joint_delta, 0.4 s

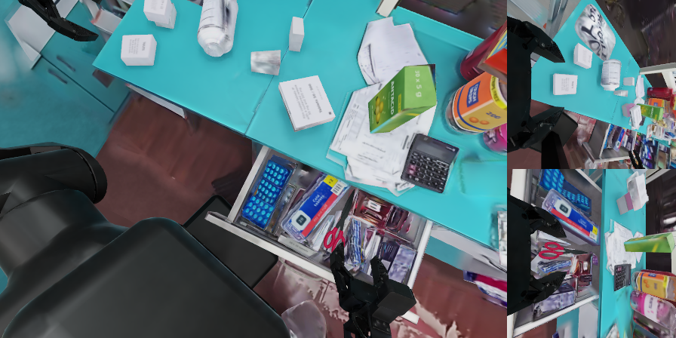R joints 37 -21 -18 -160 -13 70 24, 312 -240 2, 64 28 -71, 39 -92 0, 84. L joints 46 54 72 -88 17 15 -93, 252 625 128, 47 -44 -76, -69 -73 0, 103. Camera 180 10 668, 14 14 -98, 71 -70 0

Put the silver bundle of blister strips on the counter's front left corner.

R500500500500500500500501 L517507531508503503481499
